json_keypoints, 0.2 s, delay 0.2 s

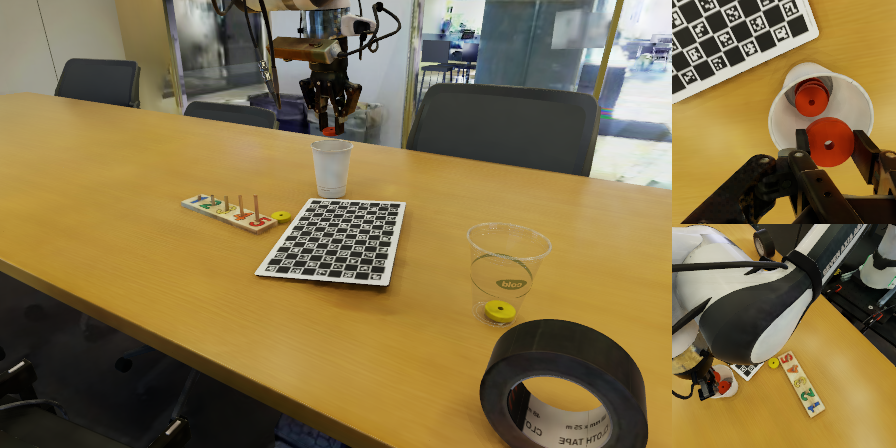R 802 -21 146, 9 -2 -100, 25 97 1, 37. Camera -9 -370 352, 83 35 -43, 39 -92 1
{"arm": {"points": [790.9, -19.2, 265.7, 795.0, -49.0, 146.1, 809.4, 6.4, 146.4]}}

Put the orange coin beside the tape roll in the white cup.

{"arm": {"points": [793.4, -21.0, 262.4, 802.6, -31.4, 142.8, 807.6, -12.0, 143.2]}}
